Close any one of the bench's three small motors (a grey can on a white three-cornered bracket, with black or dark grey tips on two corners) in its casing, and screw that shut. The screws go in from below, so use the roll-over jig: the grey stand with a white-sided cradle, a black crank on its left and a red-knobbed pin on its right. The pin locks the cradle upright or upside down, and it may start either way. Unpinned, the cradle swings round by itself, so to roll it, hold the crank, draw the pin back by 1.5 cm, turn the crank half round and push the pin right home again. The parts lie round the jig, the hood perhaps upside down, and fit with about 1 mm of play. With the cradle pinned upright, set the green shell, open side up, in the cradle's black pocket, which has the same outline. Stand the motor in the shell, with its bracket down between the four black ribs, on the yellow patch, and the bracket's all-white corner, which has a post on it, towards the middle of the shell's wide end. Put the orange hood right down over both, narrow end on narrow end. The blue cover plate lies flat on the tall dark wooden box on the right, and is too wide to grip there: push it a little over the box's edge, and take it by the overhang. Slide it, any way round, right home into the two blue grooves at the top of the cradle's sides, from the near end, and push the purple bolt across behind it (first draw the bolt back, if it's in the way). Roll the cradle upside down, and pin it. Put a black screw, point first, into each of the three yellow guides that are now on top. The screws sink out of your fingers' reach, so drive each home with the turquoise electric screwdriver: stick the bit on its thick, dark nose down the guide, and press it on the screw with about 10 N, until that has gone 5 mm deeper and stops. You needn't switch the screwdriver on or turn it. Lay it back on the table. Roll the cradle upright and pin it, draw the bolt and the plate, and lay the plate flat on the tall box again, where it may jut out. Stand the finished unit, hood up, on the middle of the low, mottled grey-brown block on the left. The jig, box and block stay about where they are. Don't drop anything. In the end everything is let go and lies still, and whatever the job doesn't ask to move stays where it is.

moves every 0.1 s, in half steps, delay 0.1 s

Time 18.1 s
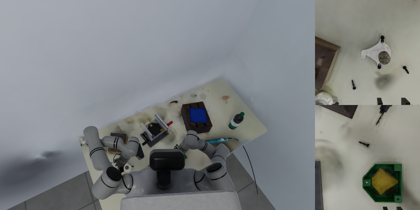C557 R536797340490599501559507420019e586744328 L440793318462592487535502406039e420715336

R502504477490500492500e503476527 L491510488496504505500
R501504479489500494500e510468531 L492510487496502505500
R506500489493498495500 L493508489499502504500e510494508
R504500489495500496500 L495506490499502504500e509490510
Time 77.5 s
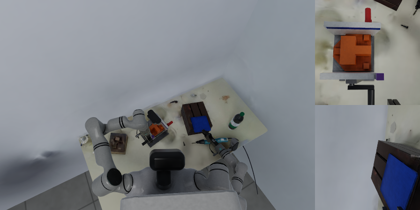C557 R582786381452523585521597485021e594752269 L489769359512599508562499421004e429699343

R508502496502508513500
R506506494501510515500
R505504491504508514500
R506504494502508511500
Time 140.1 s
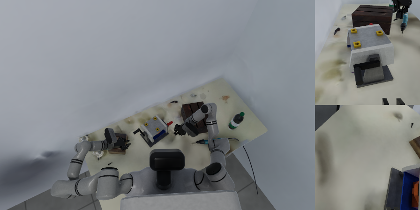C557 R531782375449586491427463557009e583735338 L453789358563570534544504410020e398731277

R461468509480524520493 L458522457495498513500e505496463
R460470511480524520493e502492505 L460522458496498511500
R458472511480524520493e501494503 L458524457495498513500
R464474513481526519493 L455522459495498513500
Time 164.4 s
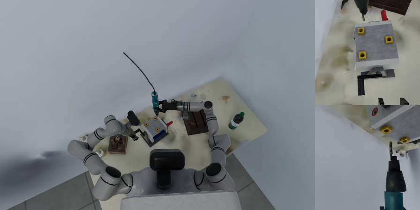C557 R497745406405526516484500401030e583731341 L468769365526594523557505418034e408720324

R489494500505494504490 L496500494496492492500
R489492502505496504490 L497500497498492493500
R489494500505496504490 L497500497498492495500
R494490500
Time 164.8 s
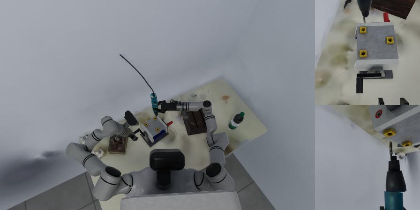C557 R496748406404526513487503401030e581729343 L467769364529593523562501421034e407721322

R496484501
R496482501
R497482501
R497484501
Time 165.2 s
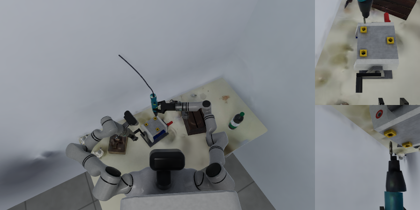C557 R496748406404526513487503401030e580729343 L467769364529593523562500421034e406721322

R497484501
R497490501
R500494500
R500494500
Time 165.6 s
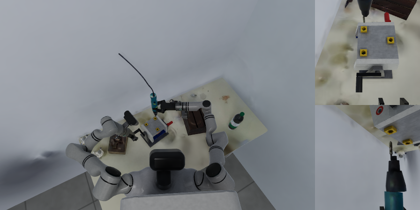C557 R495746406404524513488503401030e580729343 L467769364529593523562500422034e406721322

hold
hold
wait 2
R502506501497500501490
R500512500497500503490
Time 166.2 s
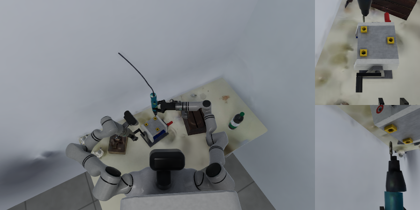C557 R496746406404523513487503401030e580729343 L467769364529593523562500422034e406721322

R500514500
R497512497499500504490
R496514499
R496516499497500503490
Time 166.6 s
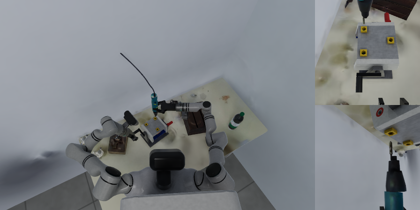C557 R496749406403522513487502401030e579729343 L467769364529593523562500422034e406721322

R497514497
R497512497
R497516497
R497510497
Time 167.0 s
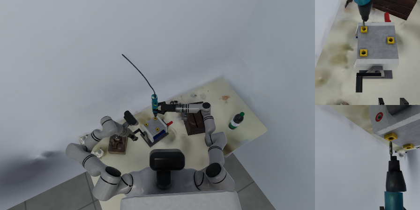C557 R496752406403521513487501401030e578730343 L467769364529593523562500422034e406721322

R495508496
R497512497
R497516497
R497516497
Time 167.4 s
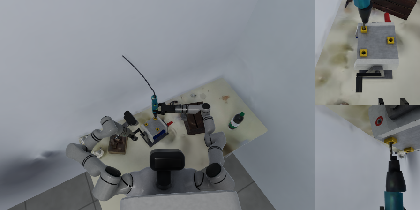C557 R496754406403521513487501401030e577729343 L467769364529593523562500422034e406721322

R497514497
R495512496
R495512496
R498512495
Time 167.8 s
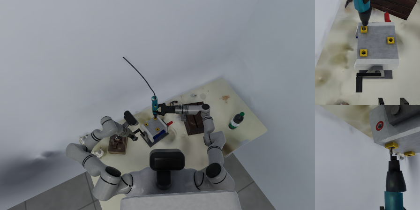C557 R496755407403521513487501401030e577729344 L467769364529593523562500422034e406721322

R498514495
R498518495e489492507
R498518495
R498518495
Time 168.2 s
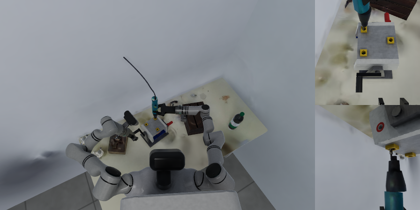C557 R496757407403520514486501401030e575728344 L467769364529593523562500422034e406721322

R498516493
R498520493
R498522493
R498522493
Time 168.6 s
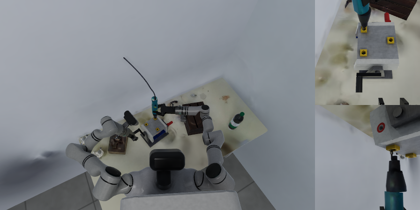C557 R495757407403519514486502401030e575728345 L467769364529593523562500422034e406721322

R501522492
R500500500500500500490
hold
hold
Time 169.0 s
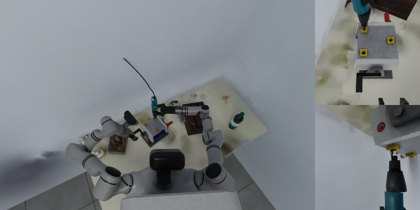C557 R495757407403519514486501401030e575728344 L467769364529593523562500422034e406721322

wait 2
R499482496
R500460494499498497490
R492454487501496496490
R488462485500498494490
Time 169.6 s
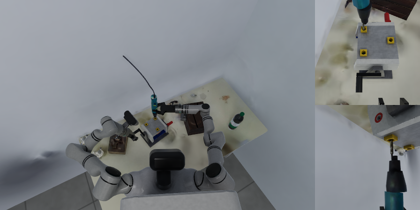C557 R494749405403520512487500401030e577731342 L467769364529593523562500422034e406721322

R470480472
R459500466
R458510464
R477506481
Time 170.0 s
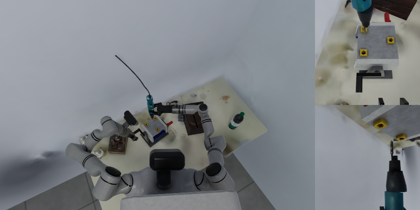C557 R488747400403521512488501401030e578736339 L467769364529593523562500422034e406721322

R480504484
R478504484
R477504481
R481504487
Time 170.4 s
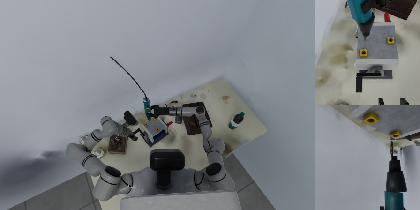C557 R484747397403521512488501401030e577739337 L467769364529593523562500422034e406721322

R485504488
R485502488
R486504491
R486504491
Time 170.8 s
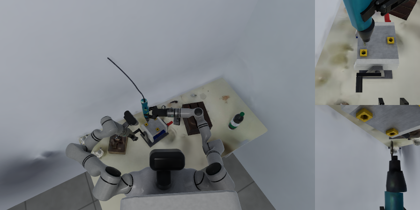C557 R481747395403521512488501401030e577740335 L467769364529593523562500422034e406721322

R488504492
R492502493
R497502497
hold
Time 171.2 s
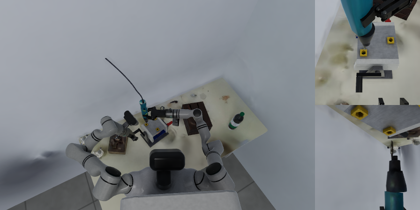C557 R480748393403521512488501401030e576741335 L467769364529593523562500422034e406721322

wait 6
R498506499501500503490
R497512501
R499512502501500504490
R500506500
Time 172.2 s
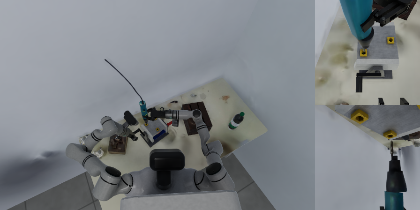C557 R480750394403520513488503401030e576742334 L467769364529593523562500422034e406721322

R501508498
R500512500
R500506500
R501504498
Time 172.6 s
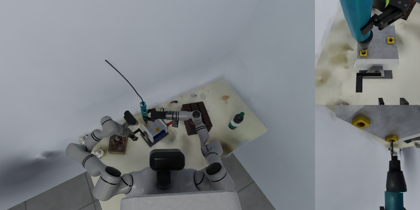C557 R480753394403520513488502401030e575743333 L467769364529593523562500422034e406721322

R501508498
R501510498e509498499
R498510499e511498500
R503510503
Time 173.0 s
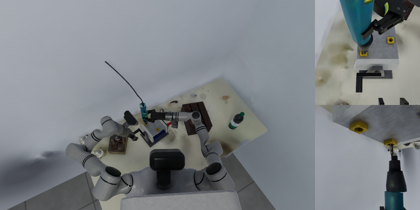C557 R479755393403519512488502401030e576743333 L467769364529593523562500422034e406721322

R504506501
R503504499
R501508498
R501512498
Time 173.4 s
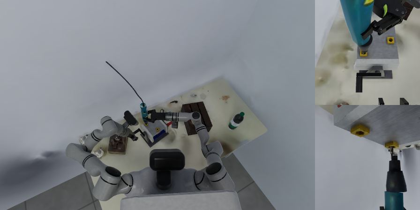C557 R480756394403519513488503401030e576743333 L467769364529593523562500422034e406721322

R500514500
R501512498
R501512498
R503514499
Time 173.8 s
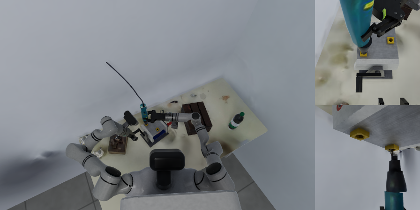C557 R480757394402518513488502401030e576743333 L467769364529593523562500422034e406721322

R501516498e508498501
R500500500500500500490
R500500500
hold
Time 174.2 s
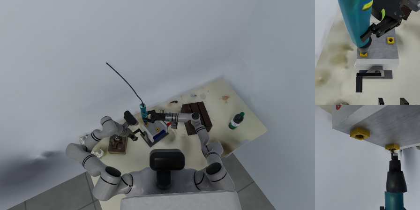C557 R479757394402517513487502401030e576743333 L467769364529593523562500422034e406721322

hold
hold
R501484498
R503466499
R504452499
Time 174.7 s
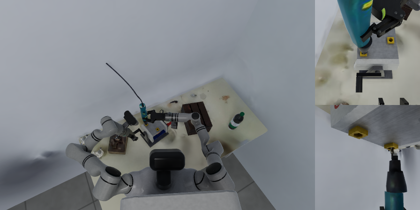C557 R479754393402518513488501401030e577742333 L467769364529593523562500422034e406721322

R504452501503500499490
R529468489
R554482481
R564498476
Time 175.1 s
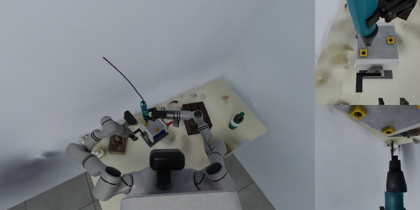C557 R484748391403519512488503401030e582742332 L467769364529593523562500422034e406721322

R556496480
R544496484
R526494492
R522494493
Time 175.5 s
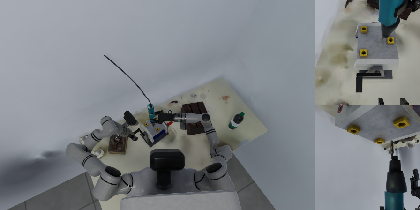C557 R493748387403519513488503401030e589744327 L467769364529593523562500422034e406721322

R522492491
R522494493
R519494494
R517494495
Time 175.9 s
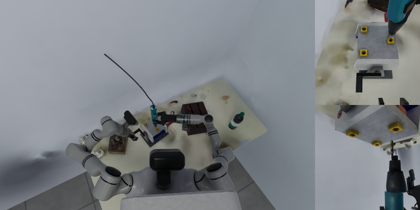C557 R496748385403519513488503401030e591744326 L467769364529593523562500422034e406721322

R515494495
R515492495
R517494495
R511494498
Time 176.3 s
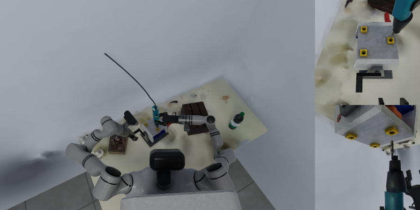C557 R499748384403519513488502401030e592744324 L467769364529593523562500422034e406721322

R504494499
R502492501
R502492501
R502492501
